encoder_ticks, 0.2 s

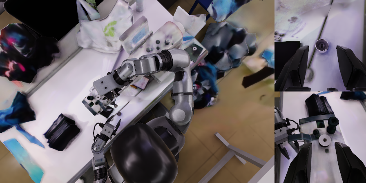R joints -87 -58 34 -19 79 60 29, 254 26 270, 10 82 -56, 99 -13 -1, 30. L joints 15 58 -13 -23 -19 -2 -42, 147 92 41, 26 -82 -51, -95 -31 0, 38. Camera 147 -59 792, 5 -4 -100, -66 -75 0
1057,1388,2430,1826,2951,2736,2383,30,2223,2704,1899,1785,1828,2027,1572,38

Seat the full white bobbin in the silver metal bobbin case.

1067,1404,2437,1833,2942,2728,2378,30,2203,2684,1877,1809,1847,2023,1572,39
